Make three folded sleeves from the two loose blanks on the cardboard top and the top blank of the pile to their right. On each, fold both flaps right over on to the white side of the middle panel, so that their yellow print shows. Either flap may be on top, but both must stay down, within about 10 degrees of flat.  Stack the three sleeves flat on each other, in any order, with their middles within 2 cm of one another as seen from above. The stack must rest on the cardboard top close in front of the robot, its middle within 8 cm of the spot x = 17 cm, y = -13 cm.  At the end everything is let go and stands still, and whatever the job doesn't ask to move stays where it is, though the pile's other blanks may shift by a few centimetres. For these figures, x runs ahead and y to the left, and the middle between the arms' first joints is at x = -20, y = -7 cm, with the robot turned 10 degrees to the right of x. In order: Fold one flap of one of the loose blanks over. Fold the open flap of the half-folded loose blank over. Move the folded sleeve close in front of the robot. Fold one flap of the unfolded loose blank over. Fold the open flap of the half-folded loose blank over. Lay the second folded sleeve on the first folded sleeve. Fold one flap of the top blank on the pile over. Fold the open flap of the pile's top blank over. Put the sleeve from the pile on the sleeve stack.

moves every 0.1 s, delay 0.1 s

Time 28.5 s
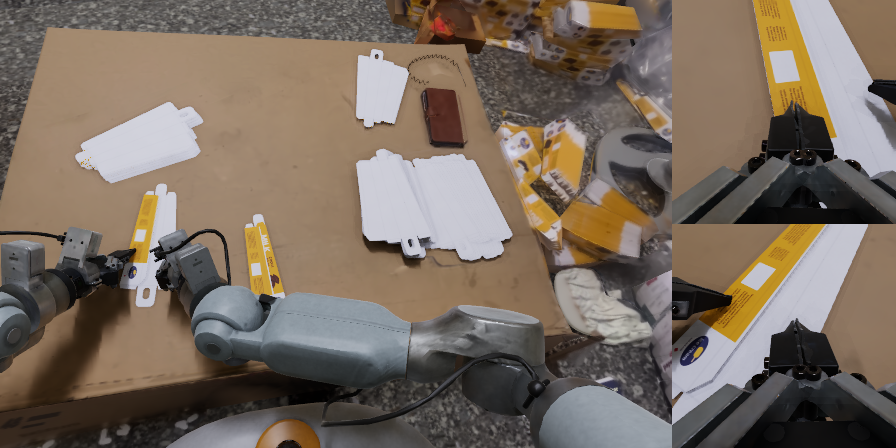C561 R447699336450561561582510557000e572629273 L435701335530568567595481477000e391601210

R509500500498503501500 L501502500
R509500500498503501500 L501503499
R508500501498503500500 L501503499
R506500500498503500500 L501503499
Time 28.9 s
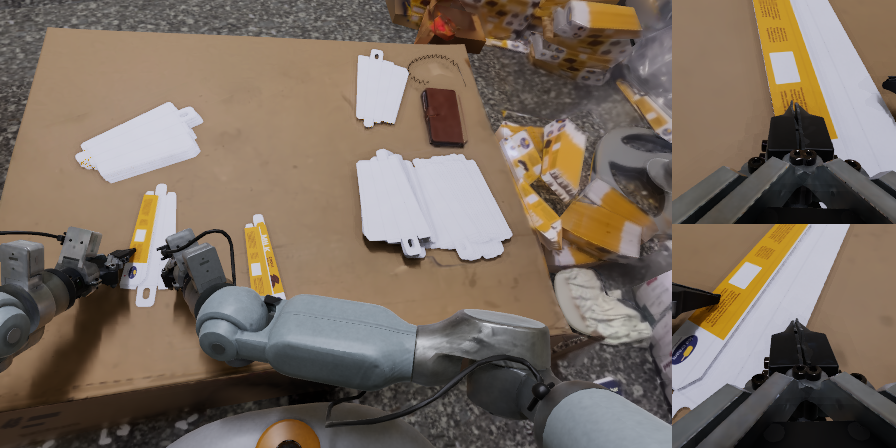C561 R450699336452562562584511554000e574629272 L434701335530568567595480477000e391602210

R506499500499503501500 L501504499
R507500500499503501500 L500504498
R506500500e503498504 L500504498
R503499500e502497505 L500504498
